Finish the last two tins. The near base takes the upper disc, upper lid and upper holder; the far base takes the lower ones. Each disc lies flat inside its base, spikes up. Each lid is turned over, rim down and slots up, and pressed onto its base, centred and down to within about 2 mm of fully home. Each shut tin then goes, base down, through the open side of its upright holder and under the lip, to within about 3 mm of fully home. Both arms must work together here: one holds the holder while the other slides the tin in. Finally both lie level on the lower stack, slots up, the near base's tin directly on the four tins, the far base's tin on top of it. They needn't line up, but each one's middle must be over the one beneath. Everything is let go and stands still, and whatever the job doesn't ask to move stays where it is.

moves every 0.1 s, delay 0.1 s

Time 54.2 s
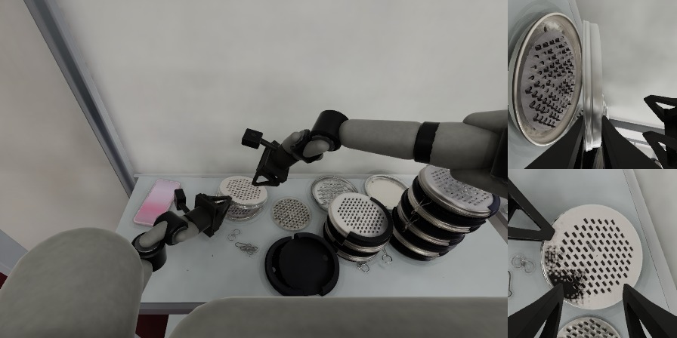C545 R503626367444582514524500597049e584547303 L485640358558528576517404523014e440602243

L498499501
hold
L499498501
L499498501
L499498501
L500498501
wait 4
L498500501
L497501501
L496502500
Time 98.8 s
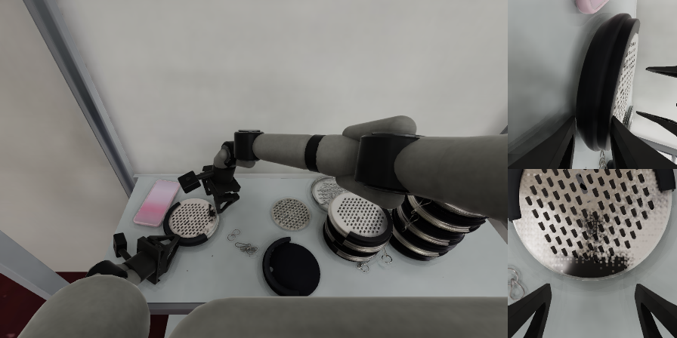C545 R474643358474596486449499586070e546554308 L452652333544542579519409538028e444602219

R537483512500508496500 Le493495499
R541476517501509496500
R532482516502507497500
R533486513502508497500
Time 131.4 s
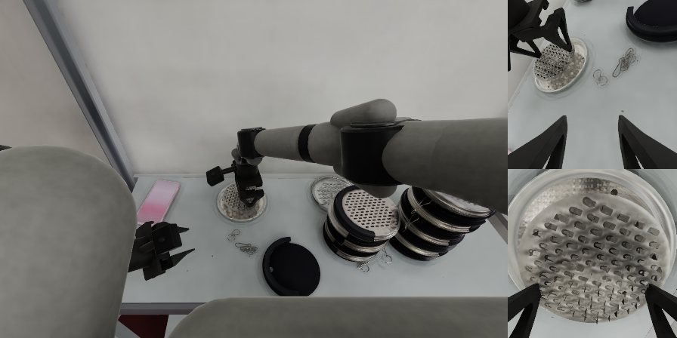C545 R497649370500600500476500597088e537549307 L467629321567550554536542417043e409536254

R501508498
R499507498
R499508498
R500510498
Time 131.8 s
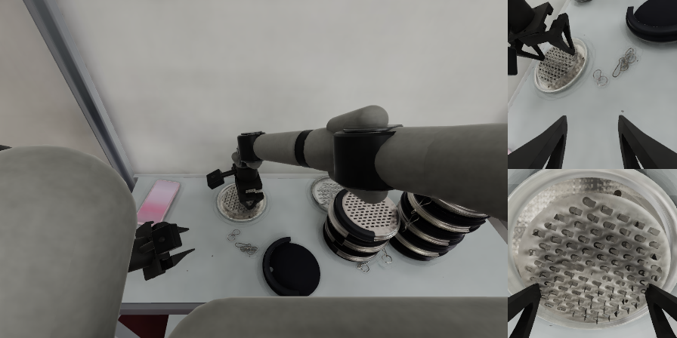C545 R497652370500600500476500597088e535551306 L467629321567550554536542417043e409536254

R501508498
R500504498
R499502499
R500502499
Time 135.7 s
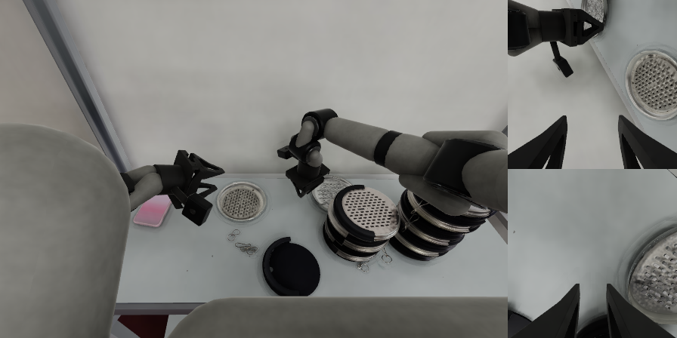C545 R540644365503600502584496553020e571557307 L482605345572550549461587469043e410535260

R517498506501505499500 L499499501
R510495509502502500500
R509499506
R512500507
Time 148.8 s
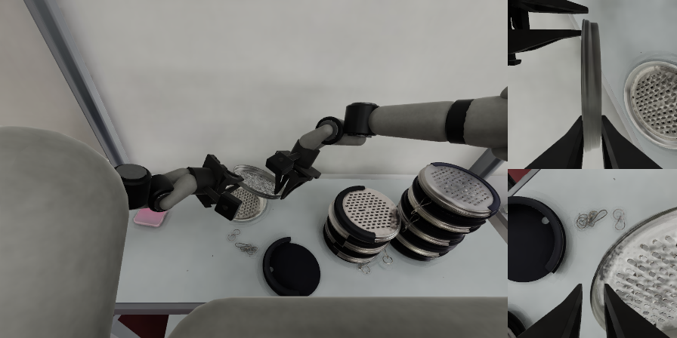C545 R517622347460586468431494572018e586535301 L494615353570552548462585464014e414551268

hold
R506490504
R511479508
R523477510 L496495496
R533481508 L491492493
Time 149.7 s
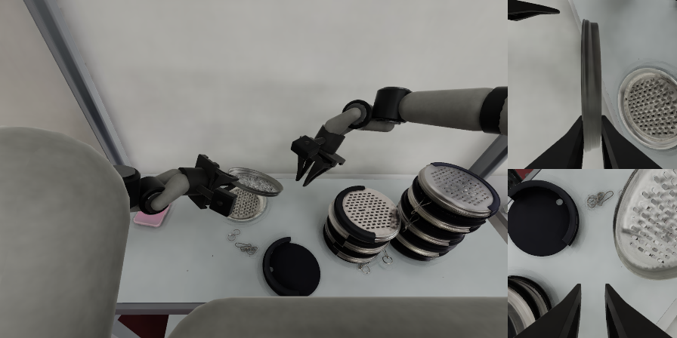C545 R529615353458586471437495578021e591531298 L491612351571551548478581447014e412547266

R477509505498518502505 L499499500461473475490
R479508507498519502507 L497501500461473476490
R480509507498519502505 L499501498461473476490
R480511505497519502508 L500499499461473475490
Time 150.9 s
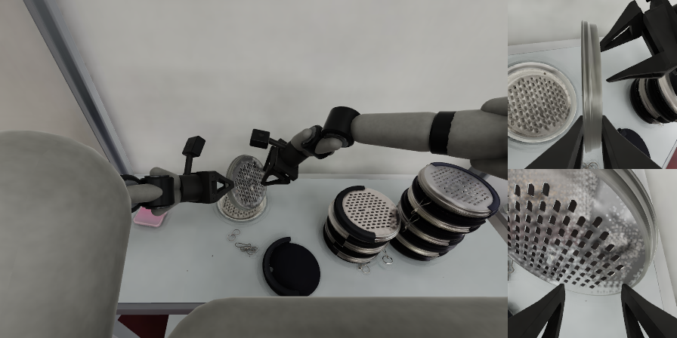C545 R507625366445583511517498598048e585541302 L488617351570547553570444457014e412548264

R492502498498503501500 L497512501491490486490
R498500498 L496511502492490486490
L494512502493488487490
R500501498 L495513501492488487490
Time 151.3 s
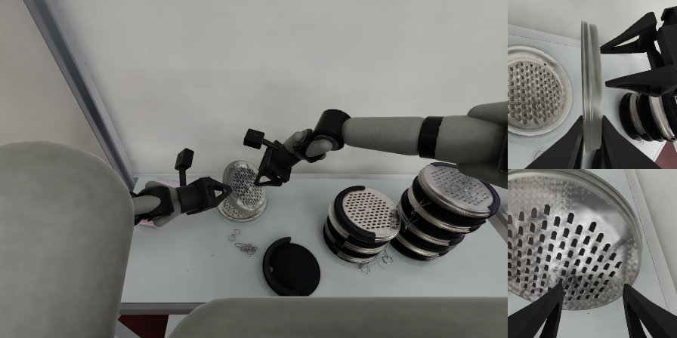C545 R504626366445582514523499597050e583544303 L486621351570540559563426475014e412552263

R500501498 L495513501491489486490
L494513502492489486490
L493512503493488487490e501516493
L494513502492488487490
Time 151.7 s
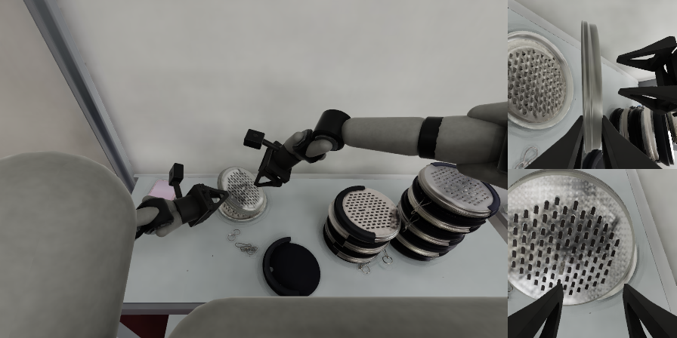C545 R504626366445582513524500597050e583544303 L483627352567534567549413496014e413558262

L495514500491489487490
L496512500492490487490
L494510502494491490490
L495507502496493492490
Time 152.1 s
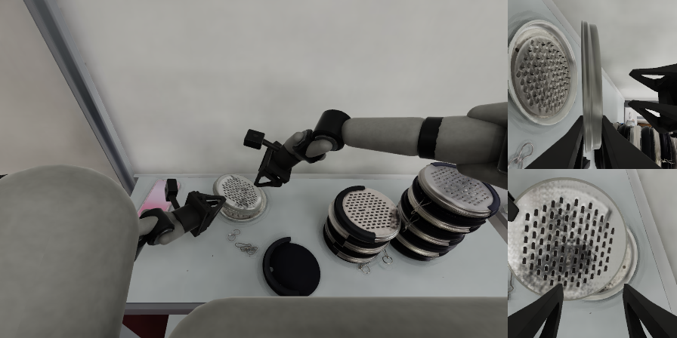C545 R504626366444582513524500597050e583544303 L482632351563531571534407511014e413562260

L497503502498496495490
L497503502498495495490
L496504503497494494490
L496506502496494493490
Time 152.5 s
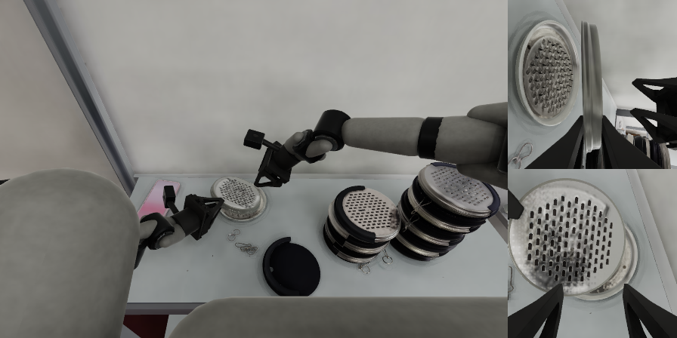C545 R504626366444582513524500597050e583544303 L481634352560530574525405517014e414564259

L496506502497494494490e502513492
L498503501499496496490e501511492
L502504497
L503503496
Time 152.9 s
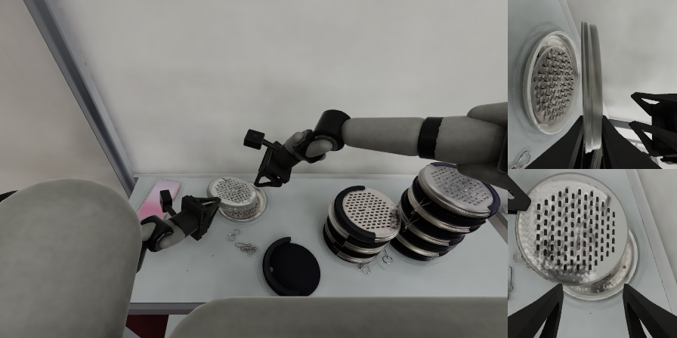C545 R504626366444582513524500597050e583544303 L479635353557527578518404521014e414567257

hold
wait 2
L508501506
L514501511
L513500511
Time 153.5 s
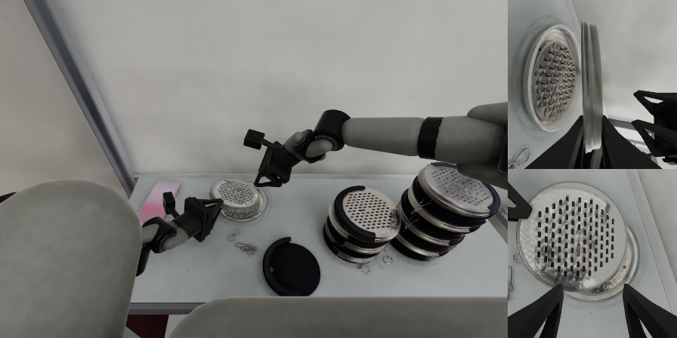C545 R504626366444582513524500597050e583544303 L481637353557528577516404523014e415569257

L509498511
L508499510e508515500
L508500509e508516498
L507500506
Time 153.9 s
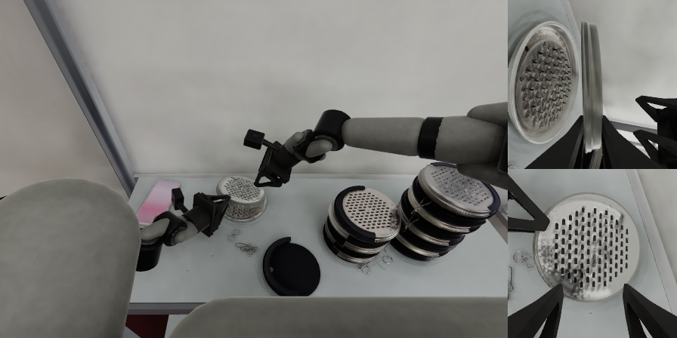C545 R504626366444582513524500597050e583544303 L485636358556528578517404522014e418574259

L509503502
L503502503
L501503501
L499505498e503509493
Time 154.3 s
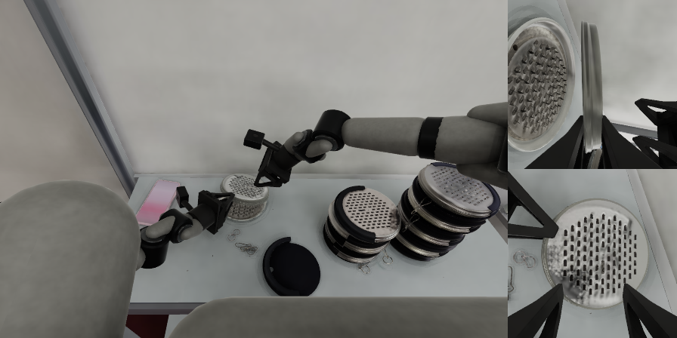C545 R504626366444582513524500597050e583544303 L487637359557527578516404522014e420578258

L498505497e503510491
L499506496
L502504496
hold
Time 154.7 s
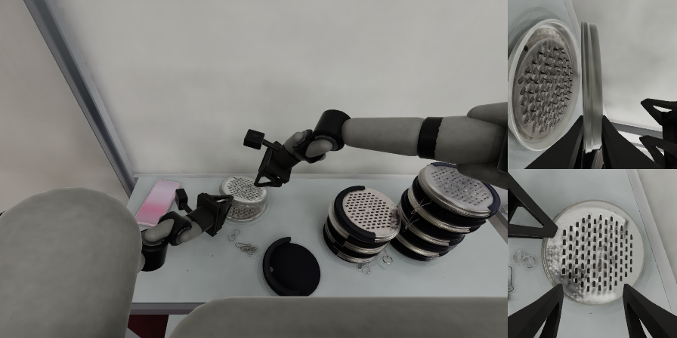C545 R504626366444582513524500597050e583544303 L487639358557528578516404523014e421580257

hold
hold
L499501500
L498502500
L497503500
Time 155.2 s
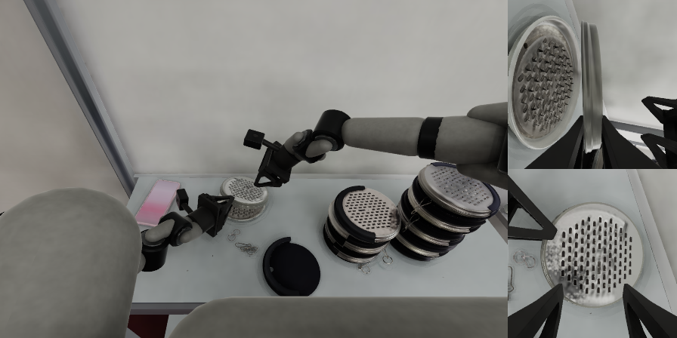C545 R504626366444582513524500597050e583544303 L487639358557528577517404522014e421580257

L497503500
L498502500
L498502499e503508493
L497501498e503508491
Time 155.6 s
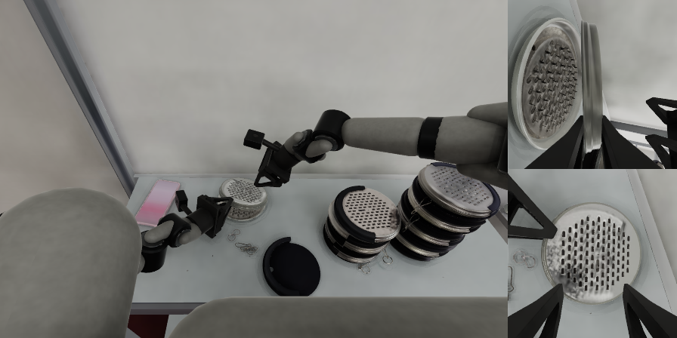C545 R504626366444582513524500597050e583544303 L486640358557528577517404522014e421581256

L498503495
L501502495
L499500498
hold
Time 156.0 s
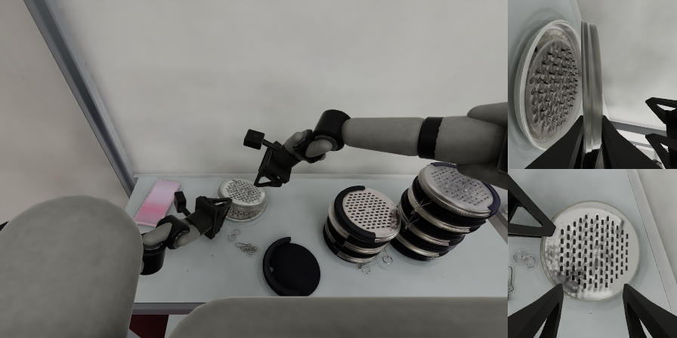C545 R504626366444582513524500597050e583544303 L486640357557527577516404522014e422583254

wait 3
L498499499
L496499499
L497499499500500500514
L497499499500500500513
L498500498499500500525
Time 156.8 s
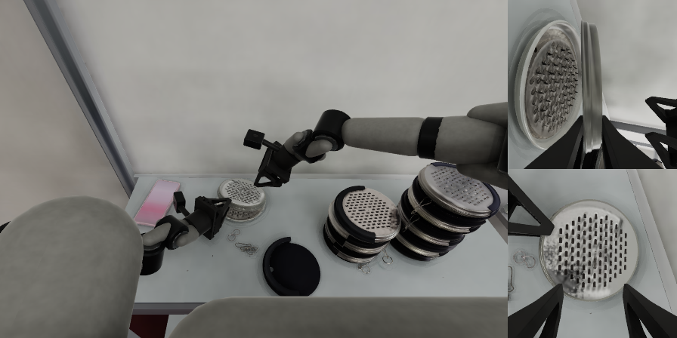C545 R504626366444582513524500597050e583544303 L485640357557527577517404522019e421583254

L497501497500500500516e502505493
L497503497500500500509e504508492
L499509496
L501510496
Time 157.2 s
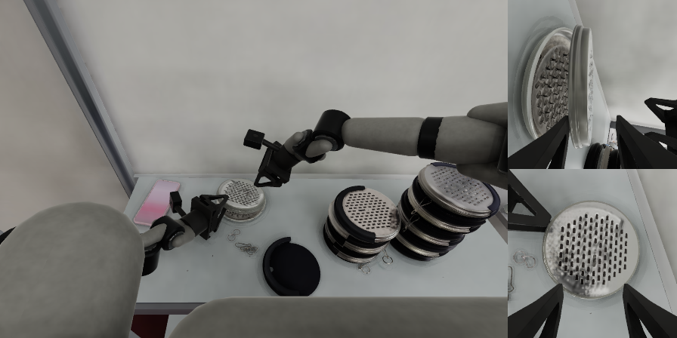C545 R504626366444582513524500597050e583544303 L483641356557528577518404521039e421584252

L499508498
L499508497
L500507497
L498505495e503505493
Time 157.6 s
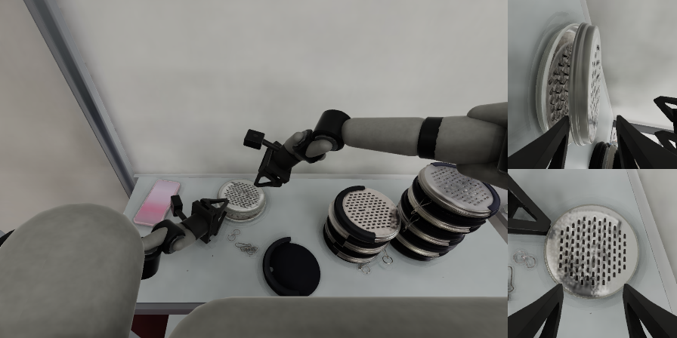C545 R504626366444582513524500597050e583544303 L483644356557529577518404522039e422585251

L496502493e501503491
L496501492
L498500492
L494500494
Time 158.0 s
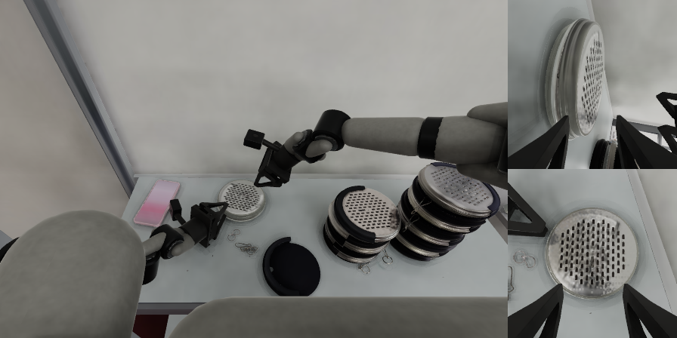C545 R504626366444582513524500597050e583544303 L483645353557528577517404522039e423586249

L493499494
L495499496
L497500498e501502495
L498499500e502504496
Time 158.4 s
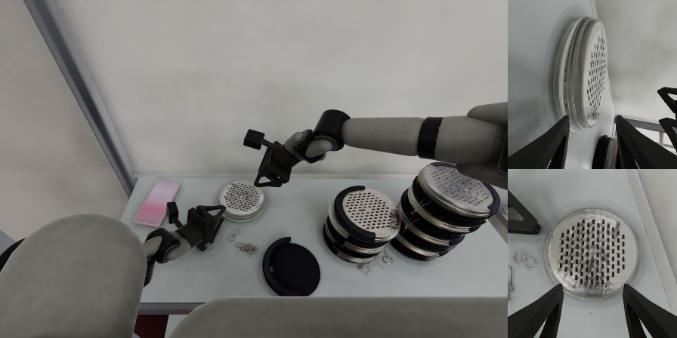C545 R504626366444582513524500597050e583544303 L481645351557528577518404522039e421585247

hold
L502500499
hold
hold
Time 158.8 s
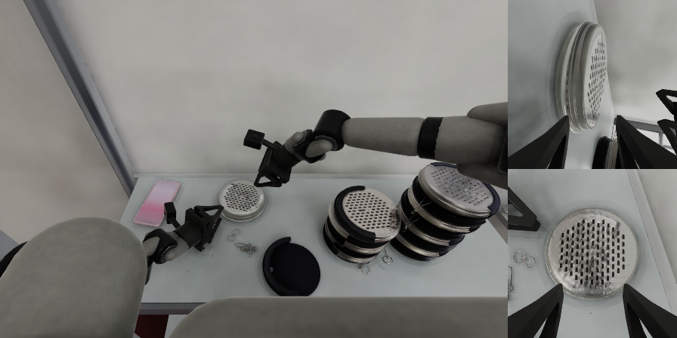C545 R504626366444582513524500597050e583544303 L480645351557528577518404522039e421584246

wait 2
R496507500500496494500 L497489490499501500500
R492516501500492489500 L494478480499502500500
R491511501500493492500 L492484485
R491507500500494493500 L501500481499505503500
R496509503501494491500 L513505473498509503500e496495492
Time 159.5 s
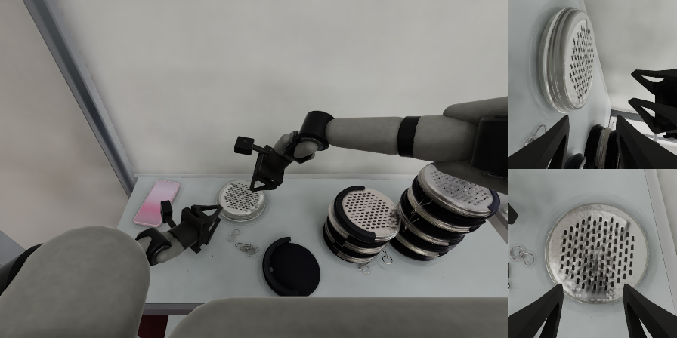C545 R501631366451587508516500599050e576545306 L480639346560529575518404522039e416579244

R497513503501494489500 L520503467498512503500e496494493
R492512501500493490500 L520505468497512504500
R490511501500492490500 L519506469497513504500
R493511503500492490500 L521506468497513504500
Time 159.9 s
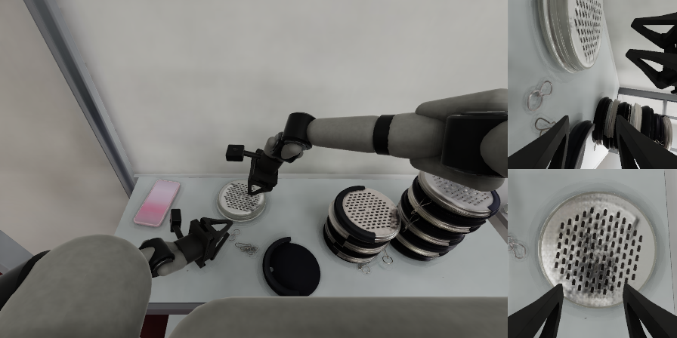C545 R499637366463593504509499600050e568546308 L488640334570533564525405521039e415577242

R496506502501495494500 L511504481499508503500
R495506502501496494500 L512503480499508502500
R497510502501494491500 L517505474498511503500
R494513501500493489500 L522505467497513503500
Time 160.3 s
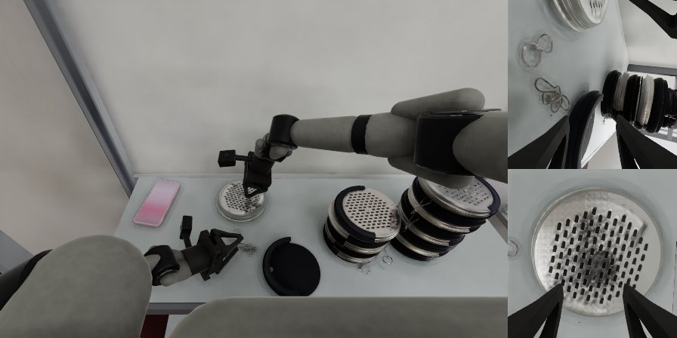C545 R498640367472596502502499600050e560546309 L495642325577537552531407520039e415576242

R492507499500495494500 L512502482499507502500
R493508499500495494500 L512501484500507503500
R497512501500494491500 L517504476499511504500
R495515500499493490500 L522503469498513503500
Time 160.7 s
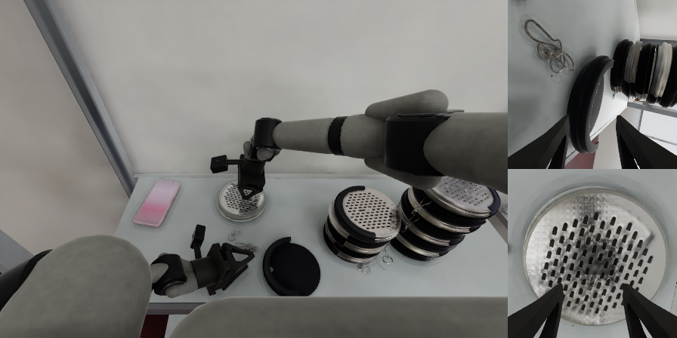C545 R496644368483598500495499600050e551547309 L501644315582541540537409519039e415576242

R490508497499494495500 L512500486500507502500
R492506497500496499500 L504497498
R499507500 L499498503
R504509501 L499499502
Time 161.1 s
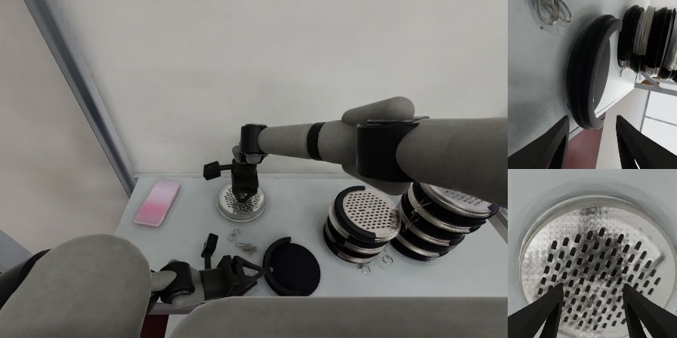C545 R493647367488599498489501599050e543549308 L506645308584543532540410517039e416577242

R502508500 L498499502
R499505498 L499499502e498494506
R500505495 L499499502e498494506
R499505492 L498499504
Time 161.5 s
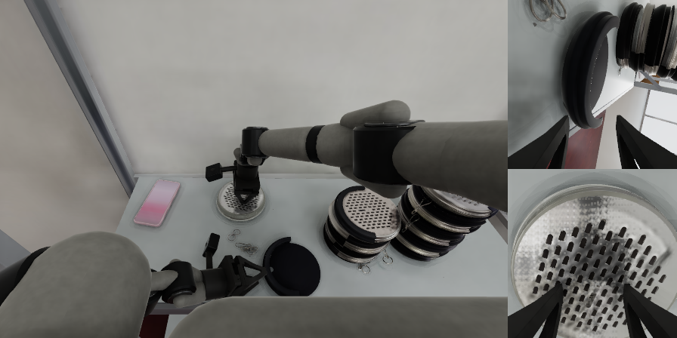C545 R494649368489599499489500599050e542550308 L507644308585543531540410517039e416577242

R499505491 L497500503
R500504491
R501504492
R502504494
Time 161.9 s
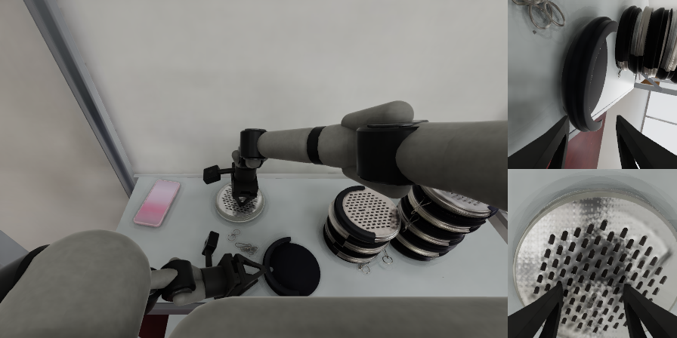C545 R492649366489599499489500599050e544550308 L507644309584543532540410516039e415576243

R503503497
R505488497500502503500
R507473497501504506500
R511471505503504504500
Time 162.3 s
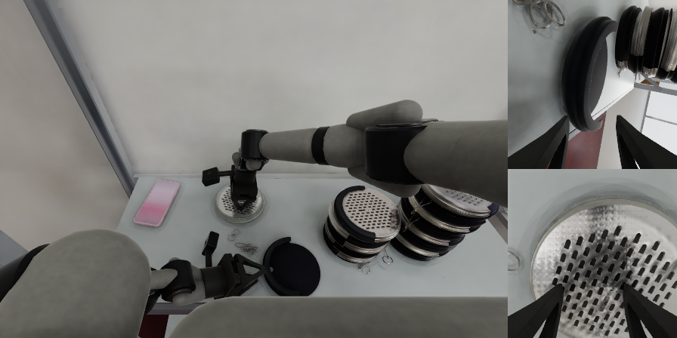C545 R491647362484599496490502600050e548549309 L507644309584543532540410516039e415576243

R517476507503507507500
R515480501502510512500 Le499495505
R518481501502511514500 Le498495506
R521480504503512514500e549502491
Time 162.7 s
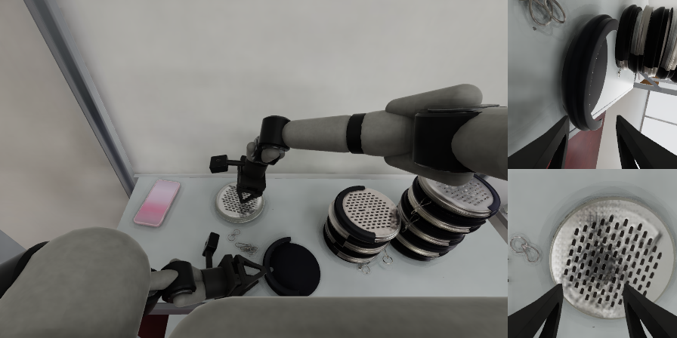C545 R495638362471596500501500600050e562545309 L507644308584543532540410516039e415575244

R513488503503507508500e531503493
R512494498501506507500
R508493496500506509500
R509489499501506510500
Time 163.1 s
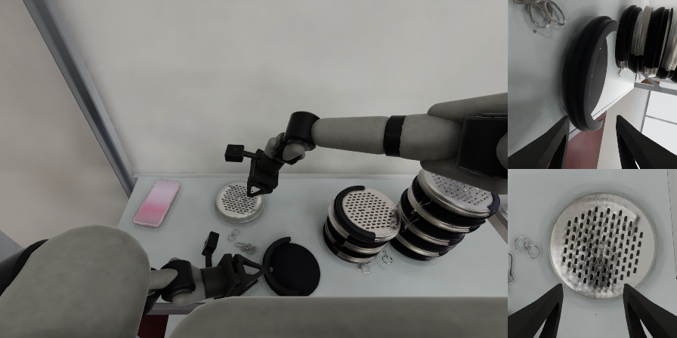C545 R499632362458591506512499599050e574545306 L506644309584543532540410516039e415575244

R509493502502504505500
R505494500501503504500
R501493499501503506500
R501491499502504507500
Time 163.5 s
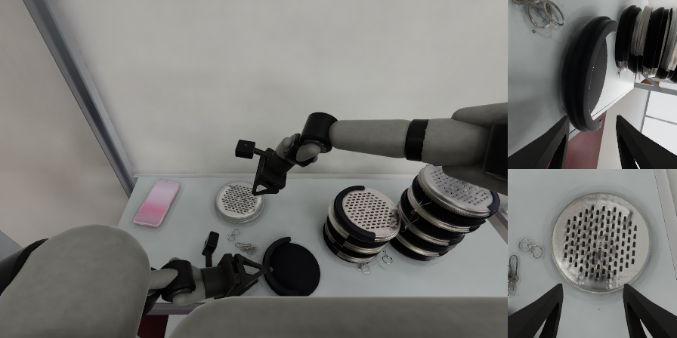C545 R502629362451587509517500598050e581545304 L507644309584543532540410516039e415575244

R507494500502505505500 Le499495505
R506494500501504505500 Le499495506
R503493500501503505500
R501495501501502503500
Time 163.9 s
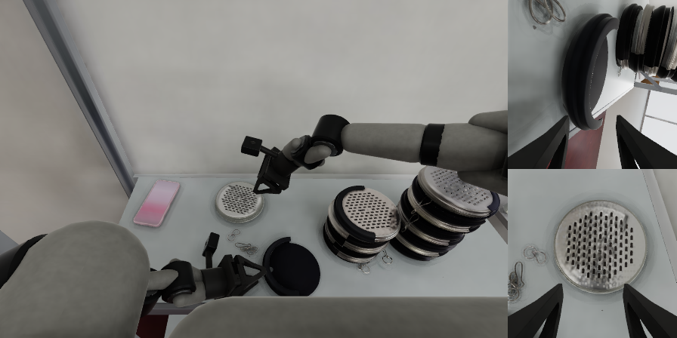C545 R504627361446583512523501597050e586546302 L507644309584543532540410516039e415574245

R500497501
R499497501
R499497501
R499498501
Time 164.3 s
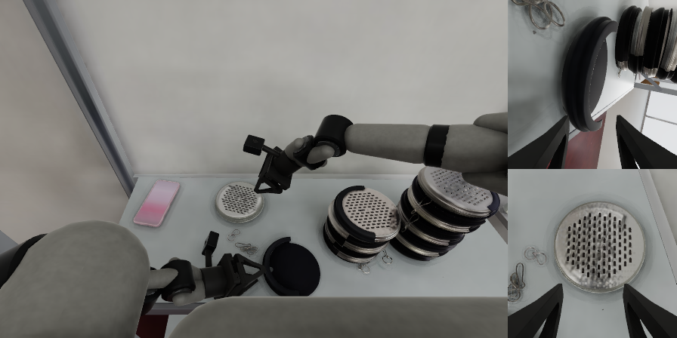C545 R504627361445582513524501597050e587546301 L507644309584543532540410516039e415574246

R499498501
R499498501
hold
hold
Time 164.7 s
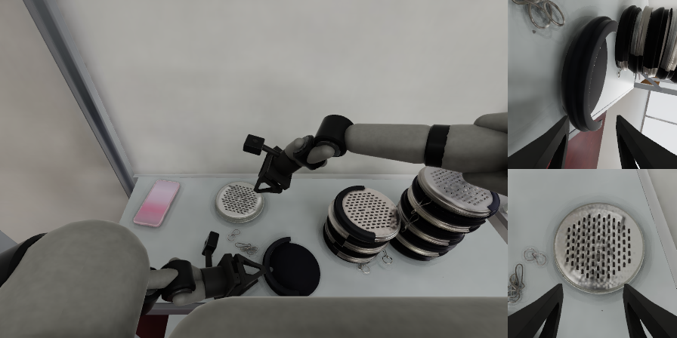C545 R504626361444582513524500597050e587546301 L507644309584543532540410516039e415574246

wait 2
L502508500
L504515500
L506514499
L511507499
L510506500
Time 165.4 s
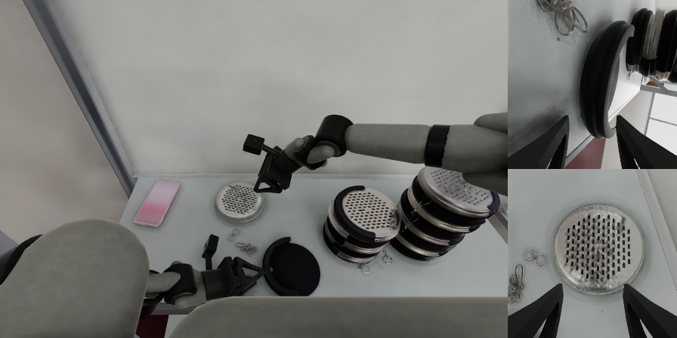C545 R504626361444582514524500597050e587546301 L506650310583544533542410515039e416577245

L508504499
L507503498
L506503498
L506503498
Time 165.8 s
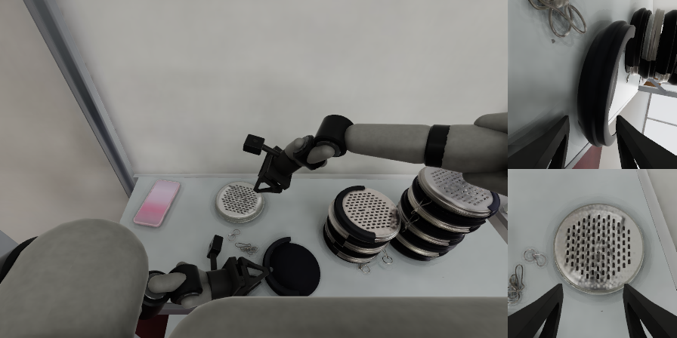C545 R504626361444582514524500597050e587546301 L509650311584543533540410515039e418580245

L506503498
L506503498
L506503498
L504503497
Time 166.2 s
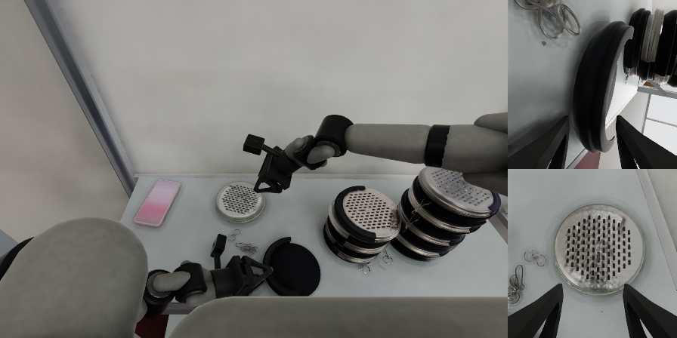C545 R504626361444582514524500597050e587546301 L511650311584542533540409515039e420582245

L502503497
L501503496
L501504496
L501503496
L501503496
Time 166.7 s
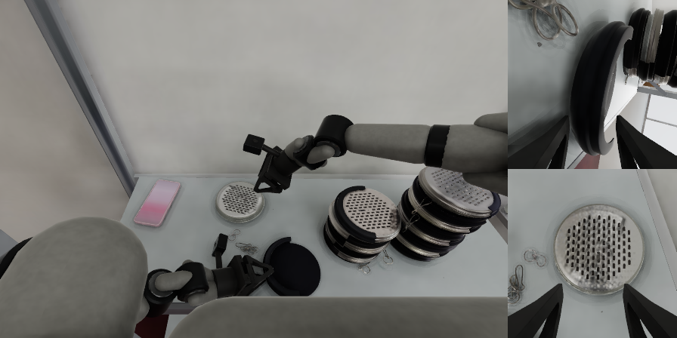C545 R504626361444582514524500597050e587546301 L511650312584542533540409515039e420582245

L501503497
L500502497
L500502498
L500502497
L500502497
L500502497
L500502497
L500502497
L500502497
L500503497
L500503497
L500504497
L500504497499500500493
L499505497499500500493
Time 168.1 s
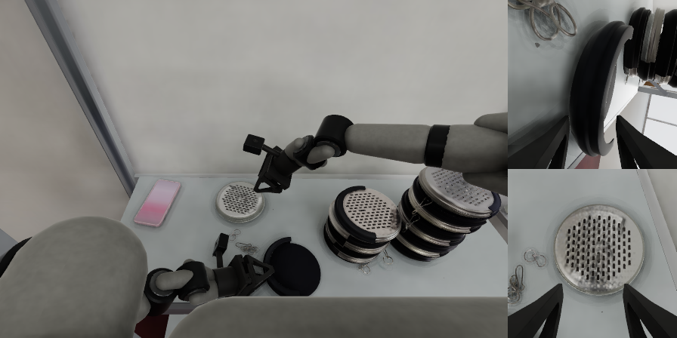C545 R504626361444582514524500597050e587546301 L512651312584543533540410515038e420583246

L499504497499500500492
L500502498
L501501498
L500501497
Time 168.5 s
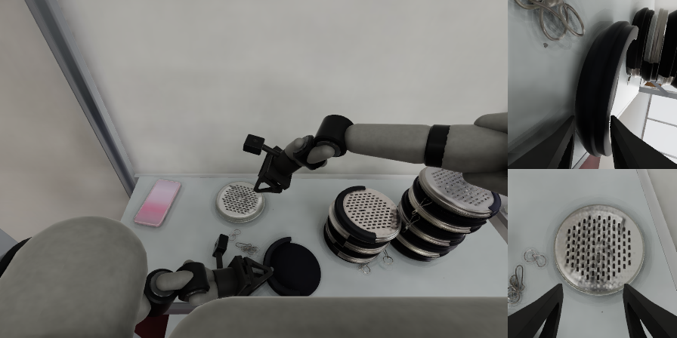C545 R504626361444582514524500597050e587546301 L512652312584543533540410516029e421583246

L500501497499500500471
L500501498499500500471
L500501498499500500472
L500501497499500500472
